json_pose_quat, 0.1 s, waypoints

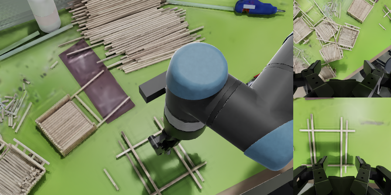R 230 -54 94, -1 -1 -100, 10 -100 1, 56. L 325 322 306, -2 3 -100, -66 -75 -1, 85. Camera 52 106 792, 38 -18 -91, -43 -90 0
{"right": {"position": [0.230, -0.054, 0.094], "rotation": [0.003, 0.999, 0.049, -0.003], "gripper": 0.056}, "left": {"position": [0.325, 0.322, 0.306], "rotation": [0.009, -0.936, 0.352, 0.013], "gripper": 0.085}}

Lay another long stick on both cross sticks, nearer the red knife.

{"right": {"position": [0.233, -0.053, 0.178], "rotation": [0.005, 0.999, 0.049, 0.000], "gripper": 0.085}}
